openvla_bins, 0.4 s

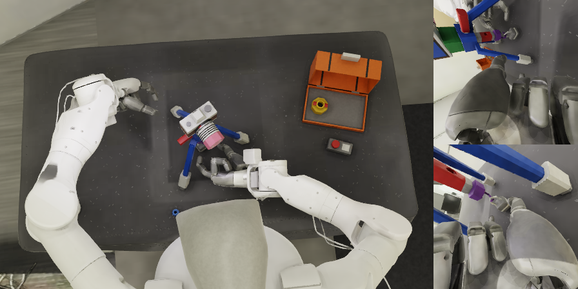R -19 21 1515, -52 -75 42, 84 -53 10, 55, tips -53 -65 199, -51 -129 198, -23 -77 97, -4 -81 91, 15 -88 82. L -179 -106 1462, 62 52 60, -19 -64 75, 58, tips -50 65 200, -50 135 199, -21 75 100, -1 76 94, 18 83 84. Camera 1538, 0 -24 -97

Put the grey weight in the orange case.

126 128 133 125 129 128 154 128 128 128 128 128 128 128 128 128 128 128 128 128 128 128 128 128 128 128 128 128 149 128 128 128 128 128 128 128 128 128 128 128 128 128 128 128
